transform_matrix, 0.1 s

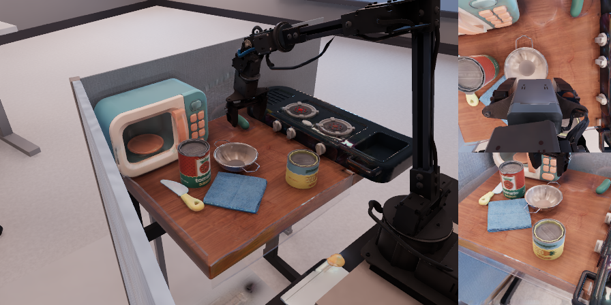R 371 -15 123, 17 -4 -99, -20 -98 0, 56. Camera -110 466 482, 62 -56 -55, -68 -74 -1
matrix: 0.965 -0.203 0.166 0.371 -0.200 -0.979 -0.037 -0.015 0.170 0.002 -0.986 0.123; gripper: 0.056

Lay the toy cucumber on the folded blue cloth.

matrix: 0.953 -0.230 0.199 0.417 -0.224 -0.973 -0.051 -0.059 0.205 0.004 -0.979 0.107
